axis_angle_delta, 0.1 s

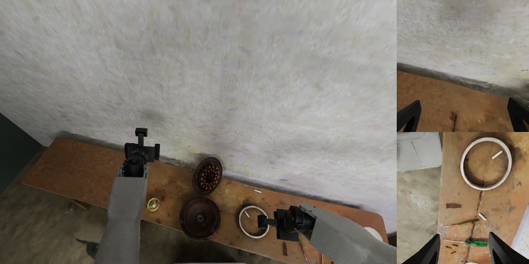R 289 -255 300, 0 1 -100, 99 -12 0, 50. L 595 294 429, 78 9 -62, 1 -99 -13, 89. Base. Camera 162 59 1158, 57 0 -82, 0 -100 -1

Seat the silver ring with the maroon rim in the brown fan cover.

right position: 0.0 0.0 -1.4; gripper: 5.0
left position: 0.0 0.0 -1.4
